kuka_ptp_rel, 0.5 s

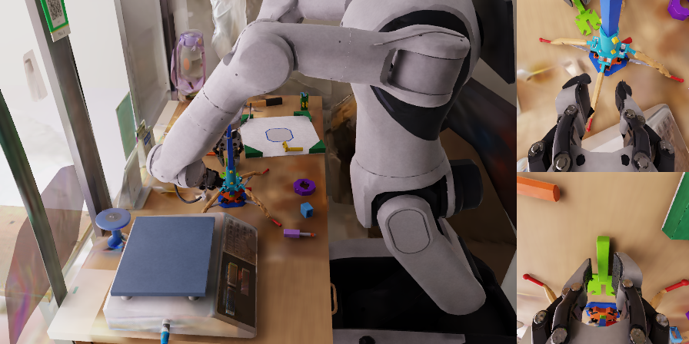R joints 3 -66 -38 -78 147 31 -42, 427 -165 16, 5 -5 -100, -98 -20 -4, 27. L joints -16 -88 86 -62 23 -30 57, 430 78 122, -20 -70 -68, -95 30 -3, 30. Camera 245 1013 825, 6 -81 -58, -100 -7 0

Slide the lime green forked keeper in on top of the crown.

R: PTP_REL {A1 0.90, A2 5.33, A3 0.85, A4 0.27, A5 -2.84, A6 5.28, A7 10.11}
R: GRIP(40.3)
L: PTP_REL {A1 9.19, A2 -4.67, A3 3.89, A4 20.46, A5 11.01, A6 -8.51, A7 7.89}
L: GRIP(30.3)
